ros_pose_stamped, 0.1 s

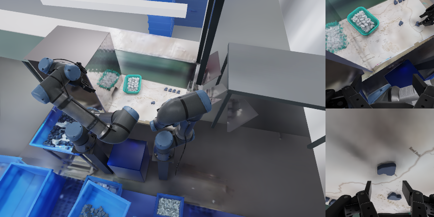R 350 -259 50, 42 26 -87, -56 83 -3, 56. L 221 192 415, 35 -29 -89, -63 -78 1, 87. Camera -462 -342 1250, 56 6 -83, 10 -99 0
right_pose: {position: {x: 0.3504, y: -0.2594, z: 0.0501}, orientation: {x: -0.285, y: 0.924, z: 0.063, w: 0.248}}
right_gripper: {position: 0.0556}
left_pose: {position: {x: 0.2209, y: 0.1917, z: 0.4152}, orientation: {x: 0.917, y: -0.322, z: 0.220, w: 0.083}}
left_gripper: {position: 0.0874}

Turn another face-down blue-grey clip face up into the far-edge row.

right_pose: {position: {x: 0.3511, y: -0.2582, z: 0.0496}, orientation: {x: -0.283, y: 0.924, z: 0.061, w: 0.248}}
left_pose: {position: {x: 0.2209, y: 0.1915, z: 0.4151}, orientation: {x: 0.917, y: -0.322, z: 0.220, w: 0.083}}
left_gripper: {position: 0.0876}
